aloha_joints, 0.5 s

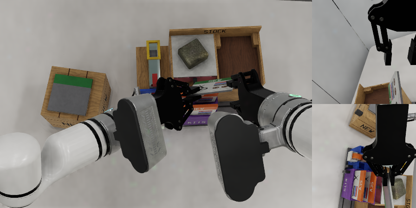R joints 79 47 -141 -122 81 60 -17, 365 -107 294, 45 21 -87, 84 24 49, 28. L joints -49 -77 149 115 -9 -31 -29, 382 -44 236, 51 -71 -49, -83 -24 -50, 6. Camera 165 10 905, 28 1 -96, 5 -100 0
[-0.847, -1.348, 2.599, 2.007, -0.152, -0.534, -0.510, 0.10, 1.384, 0.814, -2.466, -2.133, 1.413, 1.054, -0.296, 0.45]

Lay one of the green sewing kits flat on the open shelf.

[-0.856, -1.351, 2.599, 2.002, -0.160, -0.531, -0.512, 0.00, 1.378, 0.840, -2.478, -2.120, 1.384, 1.050, -0.290, 0.47]
